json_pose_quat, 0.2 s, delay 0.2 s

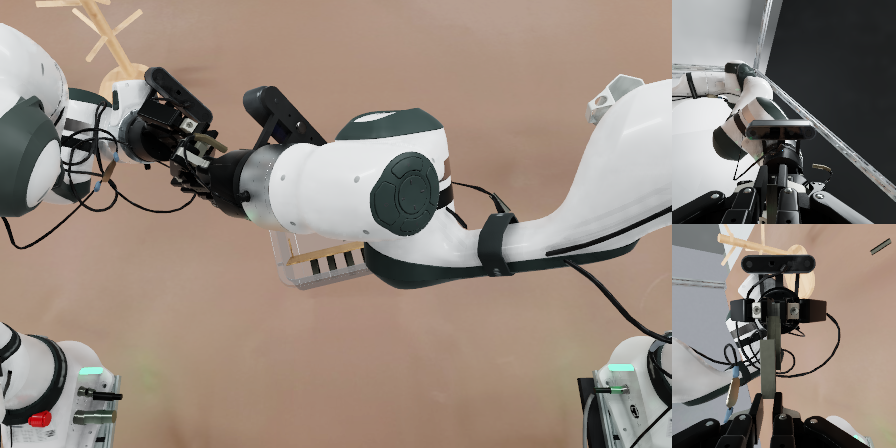R 202 215 422, 33 71 -62, -26 -57 -78, 13. L 286 203 397, -34 -70 63, 27 57 78, 13. Camera -93 20 1037, 36 1 -93, -1 -100 -1
{"right": {"position": [0.202, 0.215, 0.422], "rotation": [0.424, -0.880, 0.193, -0.094], "gripper": 0.013}, "left": {"position": [0.286, 0.203, 0.397], "rotation": [0.880, 0.418, -0.099, -0.202], "gripper": 0.013}}

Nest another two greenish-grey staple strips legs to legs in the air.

{"right": {"position": [0.202, 0.214, 0.424], "rotation": [0.424, -0.880, 0.194, -0.095], "gripper": 0.000}, "left": {"position": [0.287, 0.203, 0.394], "rotation": [0.878, 0.423, -0.099, -0.200], "gripper": 0.000}}
